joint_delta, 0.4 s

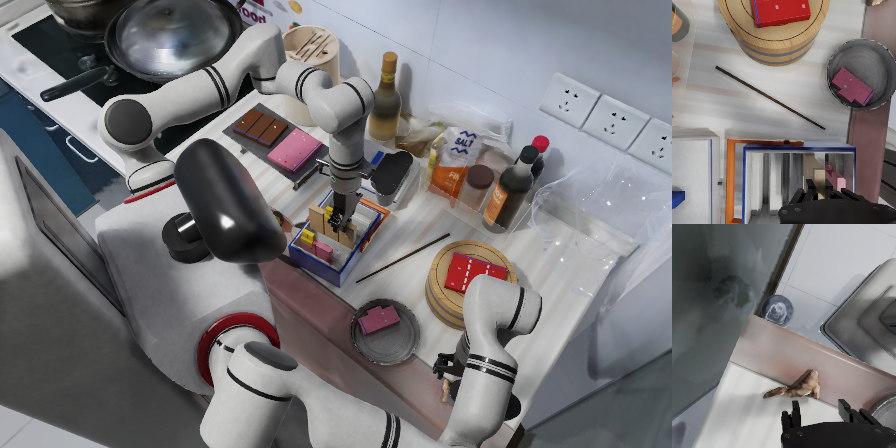R joints 41 72 -104 -92 -107 -105 -6, 319 -293 71, 0 -1 -100, -71 71 -1, 49. L joints -83 -88 118 86 94 105 162, 291 59 133, 0 0 -100, -88 -48 1, 12. Camera 9 -397 978, 27 46 -84, 86 -50 0

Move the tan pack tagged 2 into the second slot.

R500500500500500500500501 L539464541518546457497488
